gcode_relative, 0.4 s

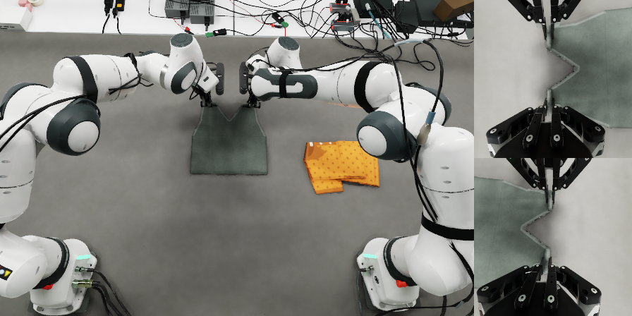R 615 -81 19, 0 28 -96, 100 1 0, 13. L 617 86 17, 0 -18 -98, -100 0 0, 13. Camera -49 4 1023, 39 -3 -92, -1 -100 3

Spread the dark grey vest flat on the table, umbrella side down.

T1 G91 G1 X-0.3 Y-0.3 Z1.3 A0.0 B0.0 C0.0 S0.0
T2 G91 G1 X-0.2 Y0.2 Z2.0 A0.0 B0.0 C0.0 S0.3
